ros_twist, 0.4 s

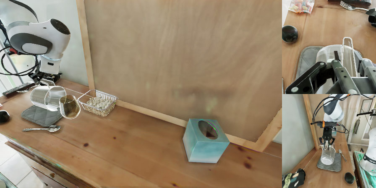R 404 145 159, -11 62 -78, 98 17 -1, 29. Camera 75 -563 524, 75 33 -57, 44 -90 5

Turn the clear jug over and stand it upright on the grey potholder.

twist: {linear: {x: 0.000, y: -0.001, z: 0.000}, angular: {x: 0.00, y: 0.00, z: 0.00}}
gripper: {position: 0.026}
